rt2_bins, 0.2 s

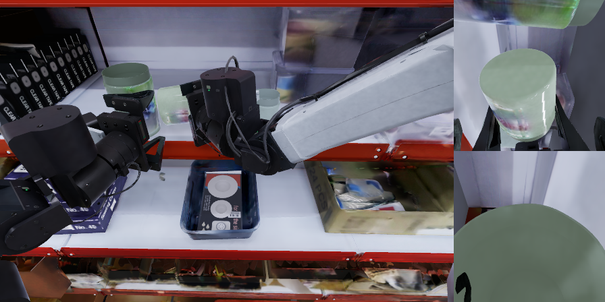R 365 86 100, 87 47 -14, -9 -13 -99, 82. L 291 154 105, 96 -28 -2, 3 2 100, 98. Camera -73 6 332, 77 2 -64, 2 -100 0

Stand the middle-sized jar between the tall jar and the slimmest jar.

0 128 129 127 109 122 133 148 117 139 131 128 127 127 0
